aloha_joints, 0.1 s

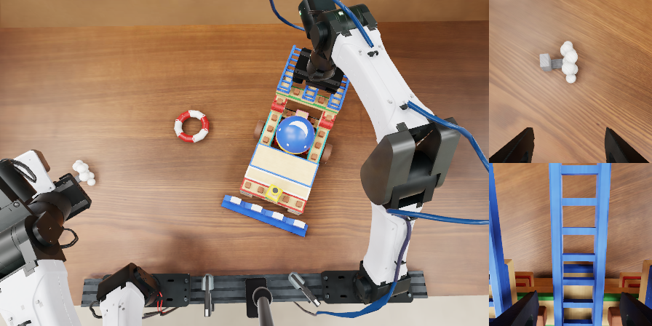R joints 15 127 120 -72 7 36, 464 -147 141, 21 -7 -98, -36 -93 -1, 56. L joints 33 49 47 -53 0 1, 195 377 191, 48 30 -82, 53 -85 0, 45. Camera 61 29 780, 30 -1 -95, -2 -100 0
[0.569, 0.850, 0.815, -0.927, -0.005, 0.018, 0.49, 0.264, 2.217, 2.089, -1.253, 0.118, 0.620, 0.60]

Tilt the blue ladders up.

[0.569, 0.850, 0.815, -0.927, -0.005, 0.018, 0.50, 0.264, 2.222, 2.113, -1.275, 0.118, 0.617, 0.60]
